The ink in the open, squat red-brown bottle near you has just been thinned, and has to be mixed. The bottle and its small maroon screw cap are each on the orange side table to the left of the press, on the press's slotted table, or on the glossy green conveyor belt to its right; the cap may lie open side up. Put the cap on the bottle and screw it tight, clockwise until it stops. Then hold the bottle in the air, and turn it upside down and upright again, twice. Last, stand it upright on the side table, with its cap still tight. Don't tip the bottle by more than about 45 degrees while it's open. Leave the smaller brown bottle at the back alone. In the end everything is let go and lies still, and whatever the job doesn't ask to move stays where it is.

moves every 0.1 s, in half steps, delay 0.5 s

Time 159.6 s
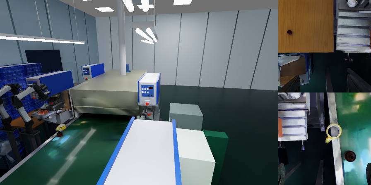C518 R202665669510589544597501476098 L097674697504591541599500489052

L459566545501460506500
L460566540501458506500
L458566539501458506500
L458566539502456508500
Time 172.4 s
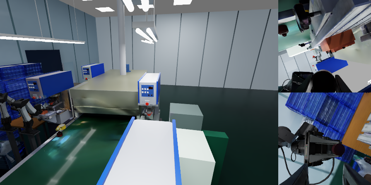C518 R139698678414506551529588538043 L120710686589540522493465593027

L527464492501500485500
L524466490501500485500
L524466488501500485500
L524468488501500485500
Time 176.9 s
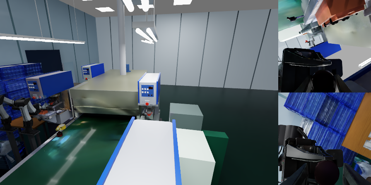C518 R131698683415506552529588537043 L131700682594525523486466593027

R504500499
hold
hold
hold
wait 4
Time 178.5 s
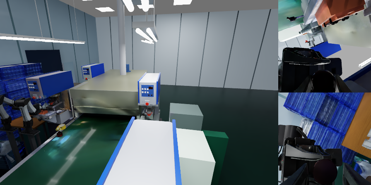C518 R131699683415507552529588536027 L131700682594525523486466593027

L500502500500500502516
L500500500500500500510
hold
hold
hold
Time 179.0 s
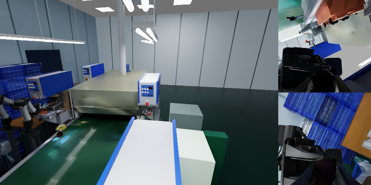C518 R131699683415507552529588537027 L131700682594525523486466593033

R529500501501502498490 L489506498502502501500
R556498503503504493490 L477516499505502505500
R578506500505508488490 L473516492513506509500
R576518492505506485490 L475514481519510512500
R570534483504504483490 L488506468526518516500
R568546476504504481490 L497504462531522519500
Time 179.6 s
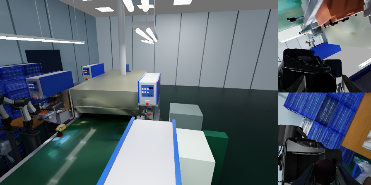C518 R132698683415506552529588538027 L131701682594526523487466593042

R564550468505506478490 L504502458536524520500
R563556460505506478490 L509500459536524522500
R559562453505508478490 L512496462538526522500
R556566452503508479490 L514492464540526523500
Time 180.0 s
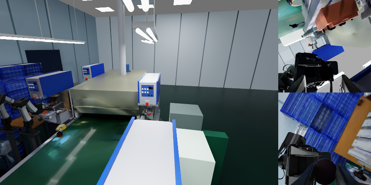C518 R147697685420508560539583540027 L127702682593529522492458590042

R554564452505510476490 L516494465542526523500
R555560454507512476490 L516496465540524523500
R556560458504514474490 L515498468540524521500
R557562462502514475490 L515502468538524522500
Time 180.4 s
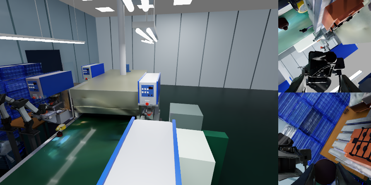C518 R160701683427513567552574542027 L127703678592535517507442581042

R556560466500516473490 L513506468538524520500
R559556470498516474490 L511506469540522521500
R559556472494516475490 L509506469540522521500
R564556476492516473490 L510506471540522521500
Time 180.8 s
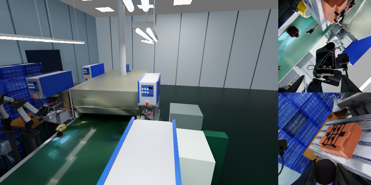C518 R173708678438518576567563540027 L130701674590542514524428565042

R566556476487516472490 L508508473542522521500
R566558476485516473490 L504508474542522521500
R565560470482516476490 L503508477542522521500
R562562469478514476490 L501506479542522521500
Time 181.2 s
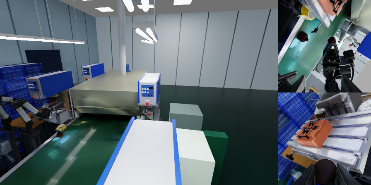C518 R185714675451524584581549533027 L132700671587548512538420546042

R562562465476512477490 L501506479542524521500
R559560463474510477490 L499506480542524521500
R556564458471508482490 L497506478542524523500
R552566453470506485490 L497504478542522523500
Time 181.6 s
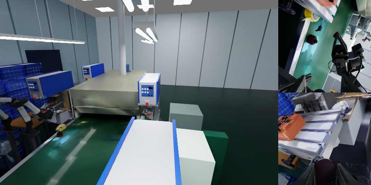C518 R199719672466533588591535522027 L133699667584553513549417524042

R547566448468504487490 L494502477542524523500
R542566445466502487490 L492502477542524523500
R535566440467500489490 L489502480540524523500
R532568437465498492490 L489500480541524525500
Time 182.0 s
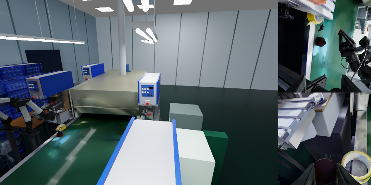C518 R212725668480545587597520512027 L133698665580558515559419501042

R525570432466496496490 L487498480543524525500
R521570431467494498490 L487494480543524525500
R513570427467490500490 L488494484543526527500
R507570426467490502490 L488494484543526527500
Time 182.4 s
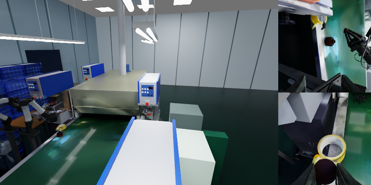C518 R224731661491557582600508506027 L133696661576563518565428478042

R491554447475490508490 L490498492531518519500
R482552451478490511490 L490500494531516517500
R477550456480490513490 L493502497529516518500
R479552454481492515490 L495502495529516518500
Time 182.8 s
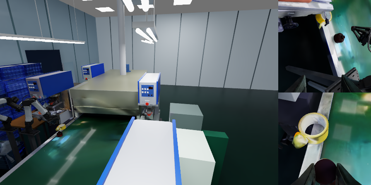C518 R233739652497568573600499505027 L132696658571567522569441457042

R473544463485494516490 L496502499522510513500
R469540472488494517490 L499506504519508510500
R466540477490494517490 L502510508516506508500
R464540480490496519490 L506512509518506506500
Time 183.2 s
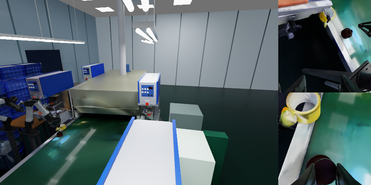C518 R238745645499575566599494509027 L131695656567570525568455442042

R464538480492498518490 L507514511516504506500
R467534483492498518490 L505512513515502505500
R470532485494498516490 L506510517513500503500
R470532485494498516490 L504510518513498503500
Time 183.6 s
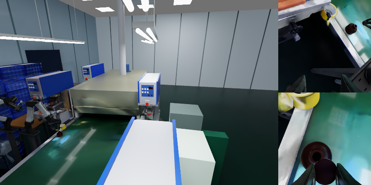C518 R240749641499579561599492512027 L131695654565572526567463435042

R470532485494498518490 L506510515513498503500
R469526489496500517490 L503506514511498502500
R467522491496500517490 L501504514510496500500
R464518494496500517490 L499502515508496498500
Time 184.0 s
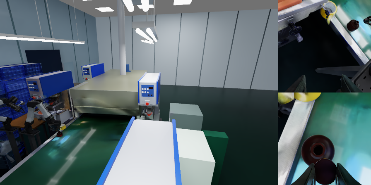C518 R239752638497581559599493514027 L132697654564572527565468431042

R464518494496502519490 L501502514506496499500
R464516496496502519490 L501502512506496499500
R462516497496502519490 L503502512506496499500
R464514496498502519490 L500502510506496499500
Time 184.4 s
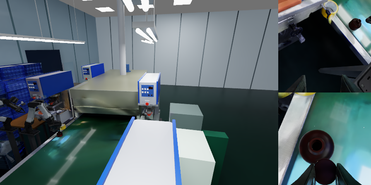C518 R240754637498581558599493515027 L133698654563573528564472429042

R468512497497502515490 L501500506
R477508497499502513490 L501498504
R485504499500502508490
R492502500
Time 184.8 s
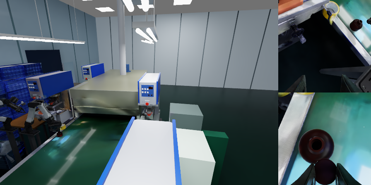C518 R239755637497582558599494515027 L132698655562573529565472429042

hold
hold
hold
hold
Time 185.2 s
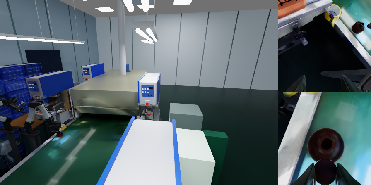C518 R236756637492582557599500515027 L133698656562571531566473430042

hold
R503500520
R503502538
R504502536
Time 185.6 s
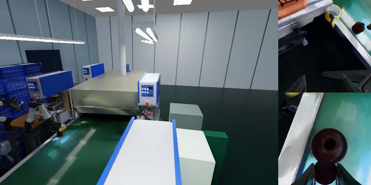C518 R235757636491582557599501514027 L133698656562571532566474430042

R505504538
R510508533
R508506527
R509510522
R511512520
R510510516
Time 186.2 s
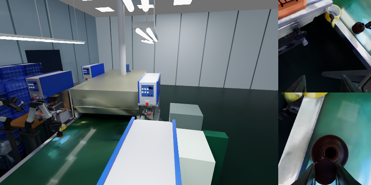C518 R235757641490582557599502514027 L133698656562571532566474430042

R509512512
R511512510501498494490
R508512508501498494490
R506514507
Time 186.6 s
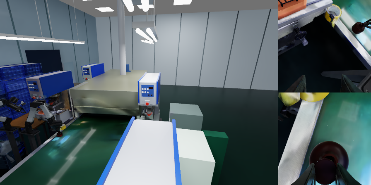C518 R235759643490582557599503513027 L133698656562571532566474430042

R501518506
R501518504
R503512503
R503510503
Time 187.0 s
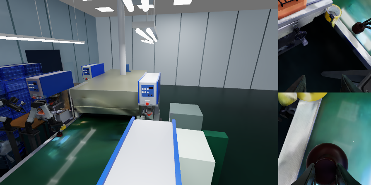C518 R236760644491582557599502512027 L133698656562571532566474430042

R502510501
R502510501
R502510501
R502510500
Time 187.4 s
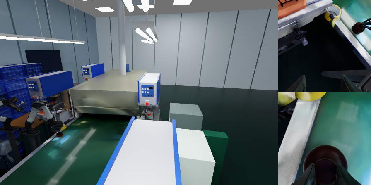C518 R236761645491581558599502513027 L133698656562572531566473430042

R500510498
R500510498
R499510496
R499510496
R499510496
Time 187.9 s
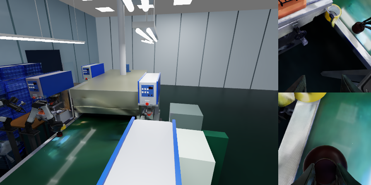C518 R236761645492580559599501513027 L133698656562572531566473430042

R499508496
R499508496
R499508494
R499508494496498501534
R499508494496498501534
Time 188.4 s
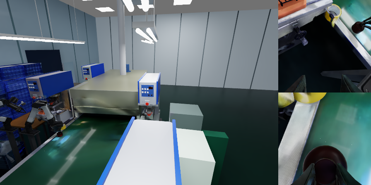C518 R236761646492580559599500513027 L133698656562572531566473430042

R499508496496498501528
R505494503
R508488506
R508488506
R508488506
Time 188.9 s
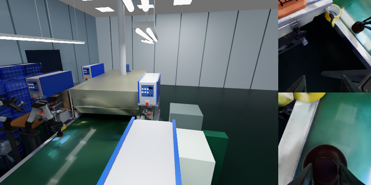C518 R235764645491582557599502513059 L133698656562572531566473430042

R510488506520502497523
R512486507537504499523
R510490508549506501512
R508498506558508503500
R503500512563506504500
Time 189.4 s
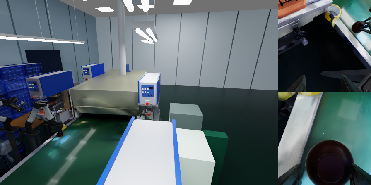C518 R235764644490582556599503513060 L133698656562572531566473430042

R504498516564506501500
R506498515564506499500
R501500514563508497500
R499504513561508498500
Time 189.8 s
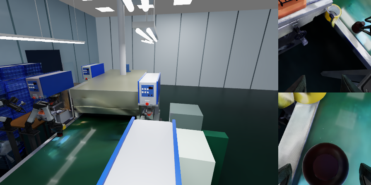C518 R236764644491572569599502511082 L133698656562572531566473430042

R496504509559508498500
R499504506551508498500
R499502504541508499500
R495500503533508502500
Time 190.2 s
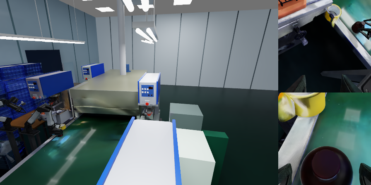C518 R236767645492551586600503508082 L133698656562572531566473430042

R492496502526506504500
R493500497520506506500
R493502497514506507500
R493508496513506509500
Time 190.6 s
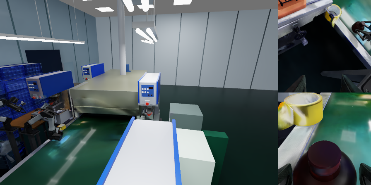C518 R237770646494531595600499506082 L133698656562572531566473430042

R491508496511506510500
R491504496511506510500
R488498495509506510500
R489498496508506508500
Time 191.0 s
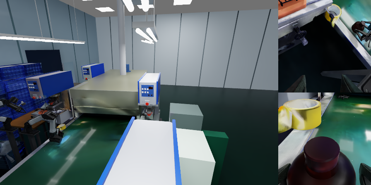C518 R238771647495523597600497506082 L133698656562572531566473430042

R489498496506504509500
R489500496506504509500
R489500496504504509500
R493498497504504507500
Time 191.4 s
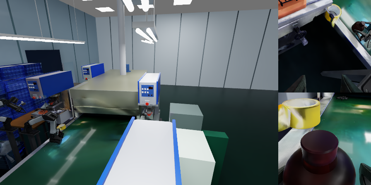C518 R238772647495521598600497505082 L133698656562572531566473430042

R496498499503502505500
R498502499
R495502497
R493504497
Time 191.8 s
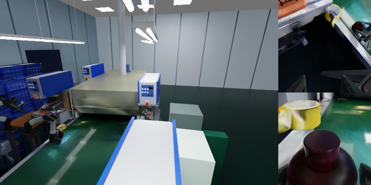C518 R237772647496519598600499504082 L133698656562572531566473430042

R493504497
R493504497499500506500
R493504497499500506500
R493504497499500506500
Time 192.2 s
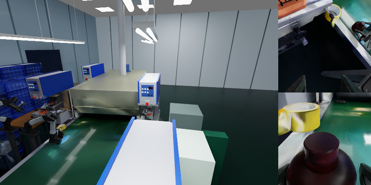C518 R237772647497518598600498504082 L133698656562572531566473430042

R493506497499502506500
R493506497
R493506497
R493508497499500504493 L487482491496492501500
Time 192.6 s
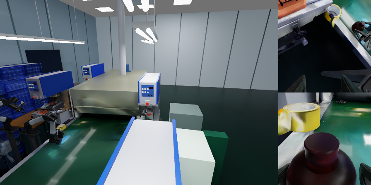C518 R238771647497518598600498504082 L133698656562572531566473430042

R493510497499500504493 L475464481494482501500
R491510498499500504476 L490480492496482501500
R491510496499500504479 L512506507499484502500
R490482492496500517486 L513524513497488503500
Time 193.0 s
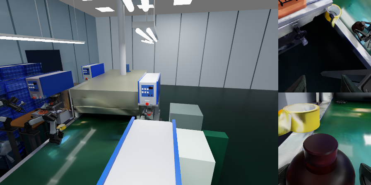C518 R238771646497518598600498504082 L133698656562572531566473430042

R489456488495500530486 L507516519499488502500
R482430492494498534486 L496498528504484499500
R480406501493492532490 L497494523504488499500
R477392516492484518490 L498494519504492499500
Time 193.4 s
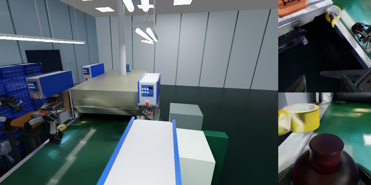C518 R238771646497518598600498504070 L132696653561572532568472432042

R490384525492478502490 L498496517504494501500
R489386533493472487490 L497496513
R480392538492470485490 L498498509
R466402539492468483490 L499498504
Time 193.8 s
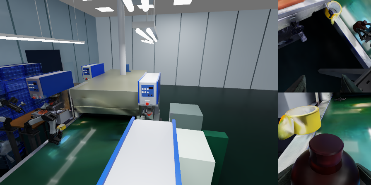C518 R234767644495519598598518501070 L133698653560573532570471434042

R460406538491468481490
R455410537492466477490
R451414536492466475490
R446418533494466473490
